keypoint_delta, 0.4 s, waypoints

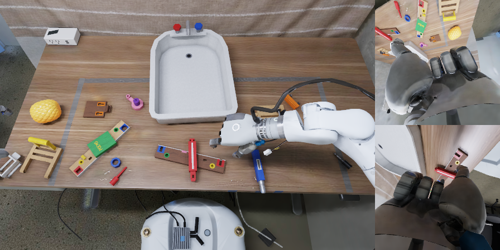R 111 702 277, -3 99 15, 90 9 -43, 53, tips -54 -132 235, -52 -196 236, -20 -142 134, 1 -143 131, 21 -149 123. L -442 515 234, 30 95 4, -28 5 96, 95, tips -77 114 218, -82 228 216, -32 149 122, -11 151 120, 9 156 112. Camera 845, -1 89 46, 100 1 0

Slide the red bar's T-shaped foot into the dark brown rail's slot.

R376562500503502492509489557 L500500500500500500500500500
